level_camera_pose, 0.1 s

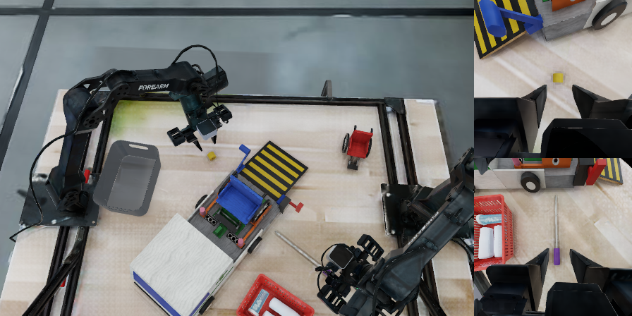R 225 931 144, -32 90 31, 66 -3 75, 35. L -96 960 495, 20 92 -34, -86 -1 -51, 39. Camera 1013, -1 91 42, 100 1 0
R556733286468590531566497575035 L476740374520592466414499449039

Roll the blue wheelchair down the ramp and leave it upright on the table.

R547724293473592529566496575035 L476740373520592466414499449040
